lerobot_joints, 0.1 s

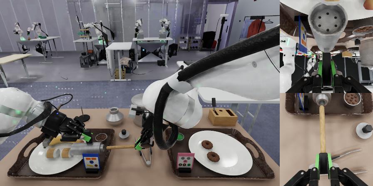R joints -10 -4 52 -138 51 148 -87, 378 0 81, 0 55 -83, 100 0 0, 19. L joints -24 -23 22 -156 -62 122 -53, 376 211 128, 1 -82 -57, 100 1 0, 19. Camera -102 -24 555, 90 3 -43, 3 -100 -2
{"right_j1.pos": -9.9, "right_j2.pos": -3.6, "right_j3.pos": 52.4, "right_j4.pos": -137.9, "right_j5.pos": 50.8, "right_j6.pos": 148.2, "right_j7.pos": -87.4, "right_grip.pos": 22, "left_j1.pos": -24.3, "left_j2.pos": -22.7, "left_j3.pos": 21.7, "left_j4.pos": -155.6, "left_j5.pos": -61.9, "left_j6.pos": 121.9, "left_j7.pos": -53.3, "left_grip.pos": 22}

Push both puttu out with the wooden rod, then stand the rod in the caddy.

{"right_j1.pos": -10.0, "right_j2.pos": -4.2, "right_j3.pos": 51.9, "right_j4.pos": -138.1, "right_j5.pos": 51.0, "right_j6.pos": 147.3, "right_j7.pos": -87.6, "right_grip.pos": 0, "left_j1.pos": -24.0, "left_j2.pos": -23.8, "left_j3.pos": 21.5, "left_j4.pos": -155.3, "left_j5.pos": -60.6, "left_j6.pos": 121.5, "left_j7.pos": -54.9, "left_grip.pos": 0}
